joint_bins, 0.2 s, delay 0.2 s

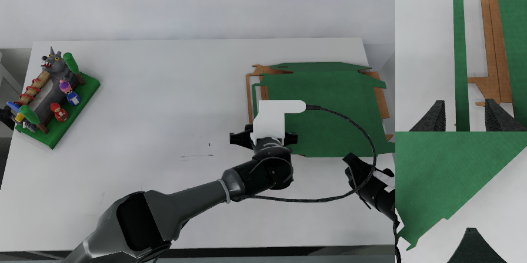R joints -15 50 -36 19 48 21, 226 -298 176, 64 11 -76, -53 -66 -53, 0. L joints -65 133 -116 44 61 -81, 358 -134 92, 67 0 -74, 0 -100 0, 31. Camera 4 -3 850, 42 1 -91, 0 -100 -1

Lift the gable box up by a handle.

128 128 128 128 128 128 0 128 128 128 128 128 128 84
